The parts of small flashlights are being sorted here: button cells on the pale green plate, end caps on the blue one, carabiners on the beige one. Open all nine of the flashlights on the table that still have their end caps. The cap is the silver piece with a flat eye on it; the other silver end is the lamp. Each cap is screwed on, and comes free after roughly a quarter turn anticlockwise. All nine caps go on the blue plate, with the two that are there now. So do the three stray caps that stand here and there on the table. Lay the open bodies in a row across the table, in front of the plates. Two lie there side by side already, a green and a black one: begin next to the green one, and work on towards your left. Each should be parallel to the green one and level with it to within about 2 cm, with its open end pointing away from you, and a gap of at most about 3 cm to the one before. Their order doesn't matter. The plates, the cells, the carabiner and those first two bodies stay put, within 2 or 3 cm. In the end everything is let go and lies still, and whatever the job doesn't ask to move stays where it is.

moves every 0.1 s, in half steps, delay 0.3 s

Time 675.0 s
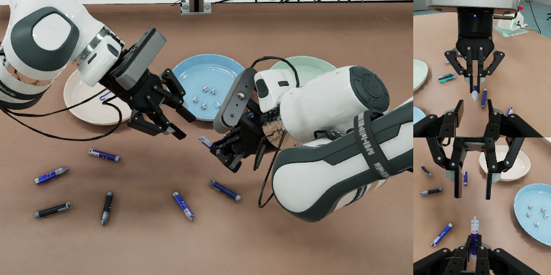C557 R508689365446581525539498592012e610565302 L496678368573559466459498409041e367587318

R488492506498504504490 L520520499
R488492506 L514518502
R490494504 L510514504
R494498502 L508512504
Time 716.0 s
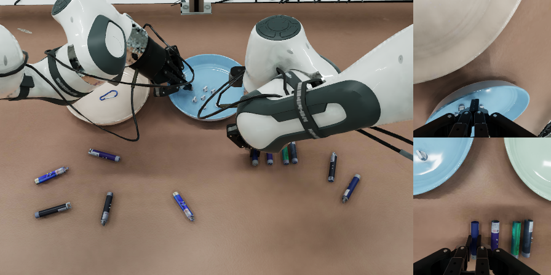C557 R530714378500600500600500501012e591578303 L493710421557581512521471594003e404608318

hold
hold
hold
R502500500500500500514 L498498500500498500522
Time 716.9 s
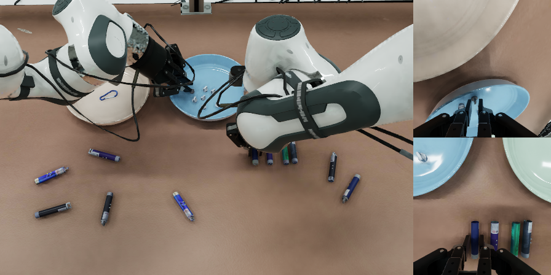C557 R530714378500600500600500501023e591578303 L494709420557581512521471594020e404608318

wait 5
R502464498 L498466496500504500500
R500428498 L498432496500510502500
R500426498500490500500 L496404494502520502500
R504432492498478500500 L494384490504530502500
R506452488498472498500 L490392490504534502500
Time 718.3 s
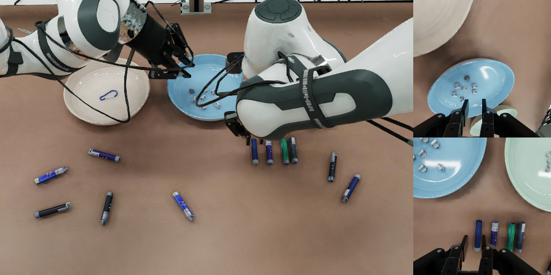C557 R529705380500600502599499511025e592575301 L494692421558581507534468588025e402601317

R505472482494450500500 L474440453514544500500
R501468482494444502500 L466446437516552501500
R501466482494442502500 L459448427518554501500
R499466482494440502500 L453452422520554501500
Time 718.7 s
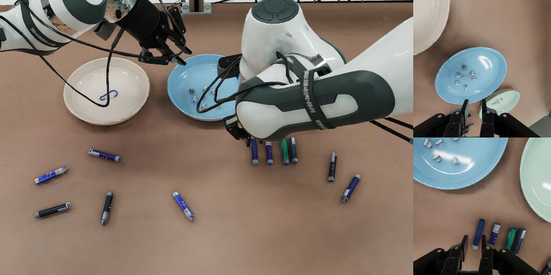C557 R529704379501600502595498531025e593574301 L492682418560580502550461577025e398595316

R499468482494440502500 L449458420520554501500
R497468480496440500500 L449464418522554499500
R495470480496440500500 L451470420522554499500
R493472478496440500500 L453474422522552499500
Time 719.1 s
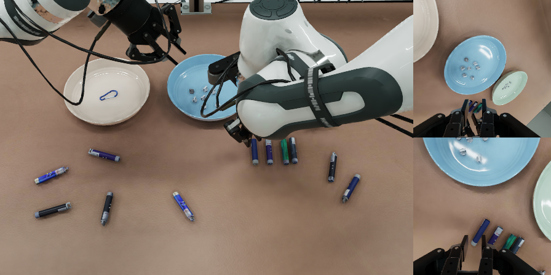C557 R527702378500600502582499557025e594573301 L488676411561579495567453557025e394588315

R493472478494440500500 L453476424522552497500
R493474478494438500500 L454476428524552497500
R493474480494438500500 L454476430524552495500
R491476482494438502500 L454476432524552495500
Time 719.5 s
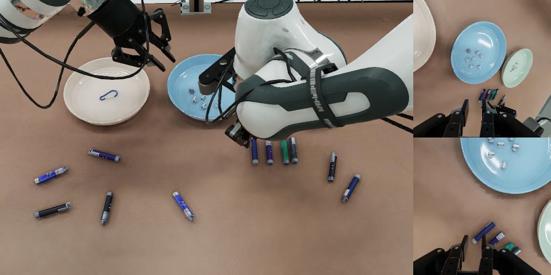C557 R526700377501600502566498575025e595572301 L484673404561579490576446535025e389582312

R491476480496440502500 L454478434524550495500
R491478480496440500500 L456478436526550493500
R491478480496440500500 L456480436526550493500
R489478478496440500500 L458480437526550493500
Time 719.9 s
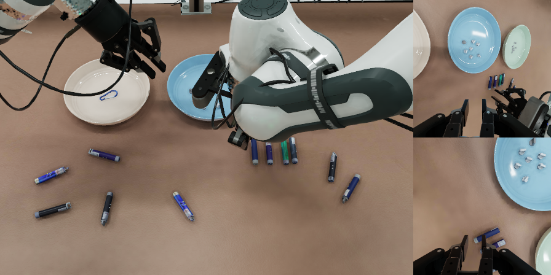C557 R523699375500600502541498591025e596572301 L480670396561578485579440507025e385576309

R489478480494438500500 L458480439526550493500
R489478480494438500500 L458478441526550491500
R489480482494438500500 L458478443526550491500
R487482482496440500500 L458480445526548491500
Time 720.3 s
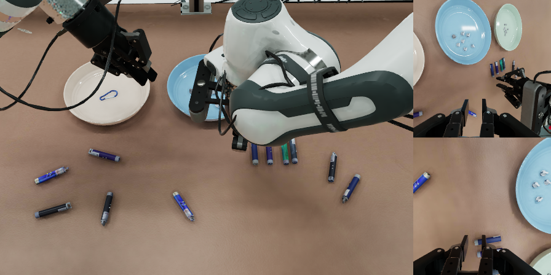C557 R521698373500600502514498599025e597572302 L476668390561577481574436479025e382572306

R485484481496440500500 L460480447526548491500
R483486479496440500500 L462482449524546491500
R483488479494438500500 L464482451522542491500
R483490481494438500500 L471486463514528494500
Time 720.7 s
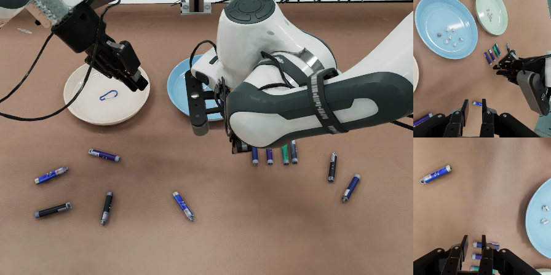C557 R518696371500600502481498598025e597572302 L472666383560576477560437450025e378568303

R481492483494440500500 L477488473508518498500
R479494483494440502500 L483490479504510500500
R477496483494440502500 L485490483502506502500
R477498483494438500500 L484490485
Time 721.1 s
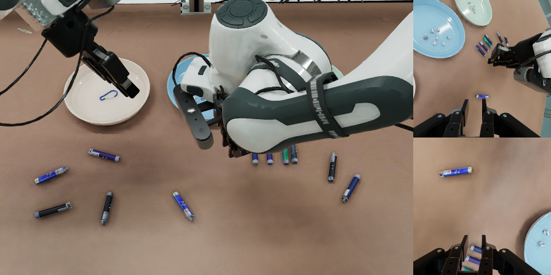C557 R515695369501600502454498589025e598572302 L469665379560576474548440436025e377566301

R477498483494438500500 L484490487
R475498483494438500500 L484490487
R473498481494440502500 L484490487
R471496481494440502500 L484490487
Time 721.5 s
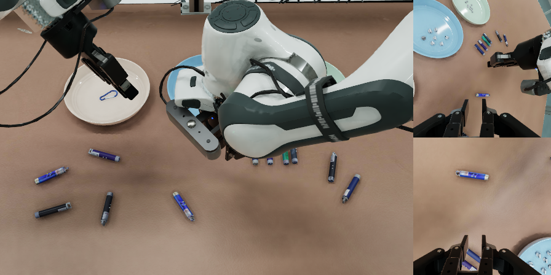C557 R512695366501600502430499572025e598572303 L469665379560576474547441435025e376565301

R471496481494440500500 L484490487
R471496481494440500500 L486492488
R471498481494438500500 L488494492
R469498479494438502500 L492498496
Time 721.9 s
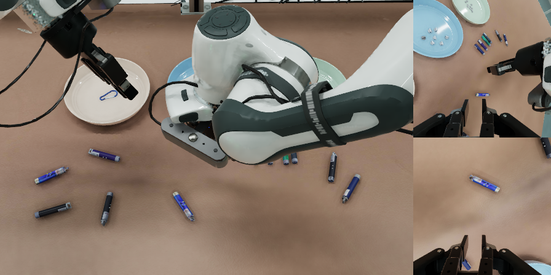C557 R509695364500600502415499552025e597573303 L469665378559576474547441435025e376565300

R469500479494438502500
R467498477494440500500
R467498477494440500500
R463498475494440500500
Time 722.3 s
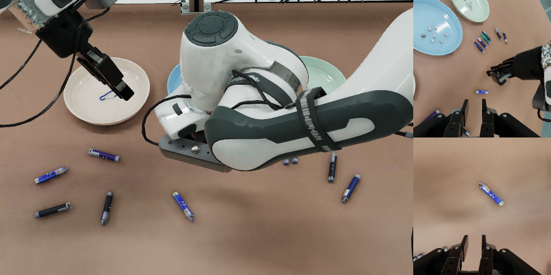C557 R504695361500600503402500521025e596575304 L467664377558577474547441434025e376564299

R461500475494438500500
R459502473492438500500
R455504470492438500500
R455508472494442500500
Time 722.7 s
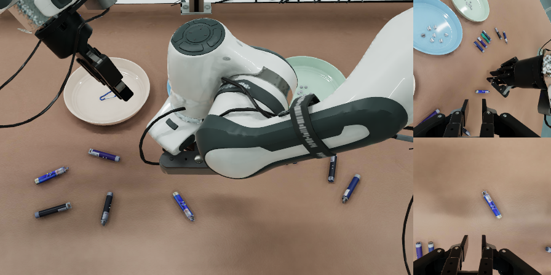C557 R500695358501600503400501497025e596577305 L467664377558577473547441434025e376564299

R457512474494448502500
R461514477494456500500 L504498500
R473516481494464500500 L504498500
R480516487494470500500 L504498500
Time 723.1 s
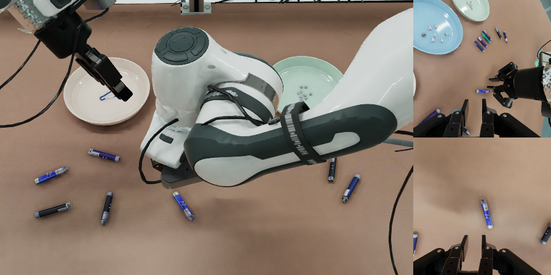C557 R494697354500600502406501466025e593580306 L467664377558577473547441434025e376564299

R486516492494474500500 L504498500
R490514494494478500500 L504498500
R490514494496478502500 L504498500
R488514492496480502500 L504498500
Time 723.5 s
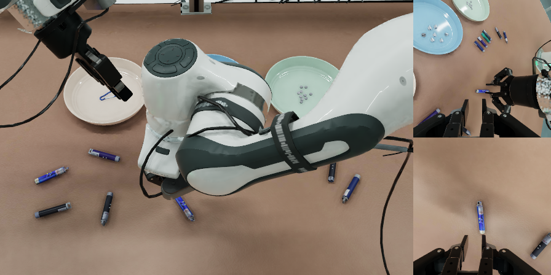C557 R491700352500600502411501454025e592583307 L467664377558577473547441434025e376564299

R486508492496482502500 L504498500
R486502492494486504500 L504498502
R484498493496490504500
R486496496496492504500
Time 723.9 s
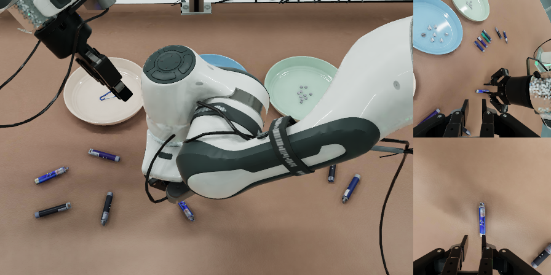C557 R492703352501600502414502448025e591585308 L467664377558577473547441434025e376564299

R486494496496492504500
R486494494496492504500
R486494494496492504500
R486496494496492504500
R488496494496492504500
R488496494496492504500
R488496494496492504500
R488496494496492504500
R488496494496492504500
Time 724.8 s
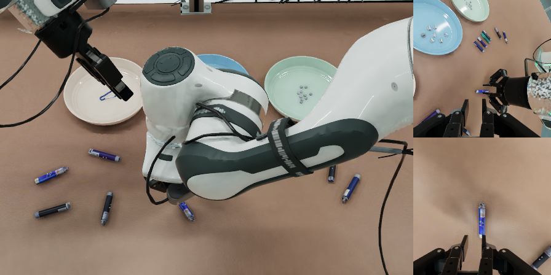C557 R491703352501600502415502447025e591585309 L467664377558577473547441434025e376564299

R488496496496494504500
R496514486496494502514
R505528480496494502514
R509534476496494500513
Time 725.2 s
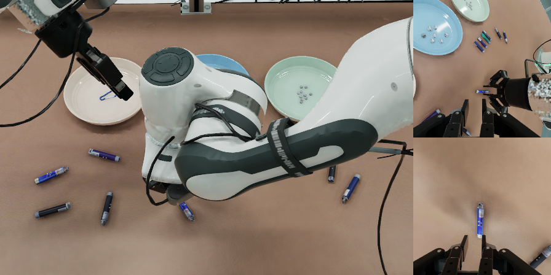C557 R490703351501600502417502445025e591585309 L467664377558577473547442434025e376564299

R511538476498494502500
R511534480
R511528484
R512518490
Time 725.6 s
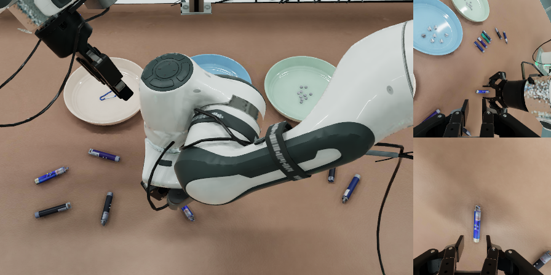C557 R490706349500600500418500443039e591587309 L467664377558577473547442434025e376564299

R512516496
R512516498
R512518498
R512518498
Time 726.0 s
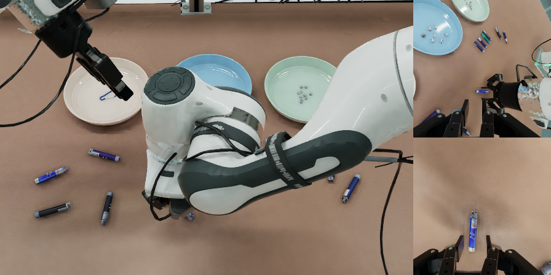C557 R490711347500600499419499441039e590589310 L467664377558577473547442434025e376564299

R512520500
R512514500
R512510500
R510504500
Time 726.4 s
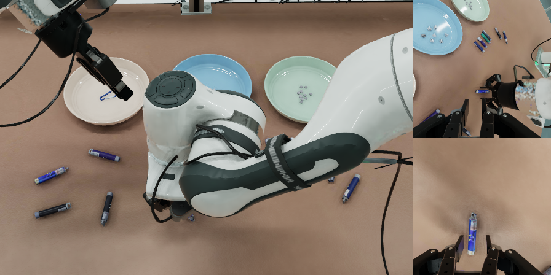C557 R490713347499600499419499441039e590590311 L467664377558577473547441434025e376564299

R510502500
R510502500
R510502500
R510502500
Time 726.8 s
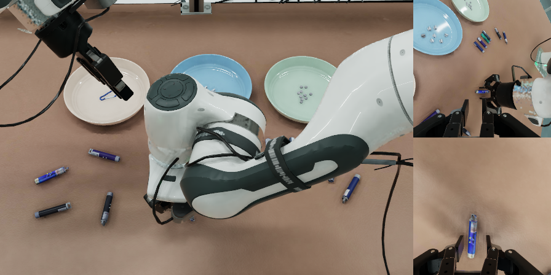C557 R490714347499600499420499441039e590590311 L467664377558577473547441434025e376564299

R510502500
R510500498
R508496498
R506494498
R504494500
R504494500
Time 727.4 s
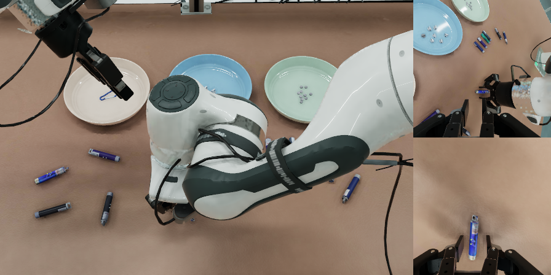C557 R491715347499600499420499441039e590590311 L467664377558577473547441434025e376564299

R504494500
R504494500
R504494500
R504494500
R504494498
R504494500
R504494500
R502496500
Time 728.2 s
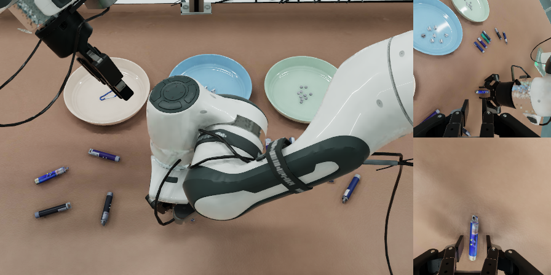C557 R491715347499600499419499441039e590590311 L467664377558577473547441434025e376564299

hold
hold
hold
hold
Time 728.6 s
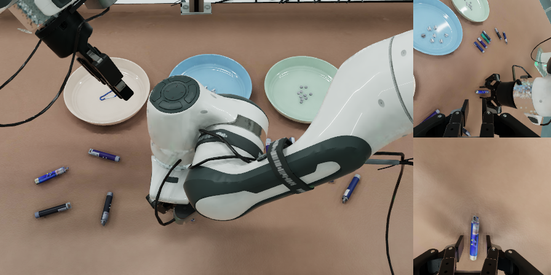C557 R491714347499600500419499441039e590590311 L467664377558577473547441434025e376564299

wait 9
R500500500500498500461
R500500500500498500461
R500500500500498500462
R500500500500498500478
R500500500500498500487
R500500500500498500487
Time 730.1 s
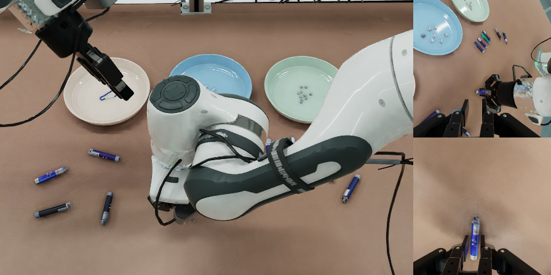C557 R491714347500600500419500441017e590589311 L467664377558577473547441434025e376564299

R500500500500498500487
hold
hold
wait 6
R500470500 L500500500500500500510
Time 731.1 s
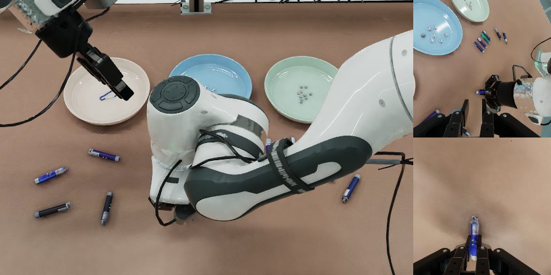C557 R491714347500600500419500441013e590589311 L467664377558577473547441434025e376564299

R500440500 L500500500500500500510
R500430500 L500500500500500500510
R504438494498514502490
R508454488496528504490
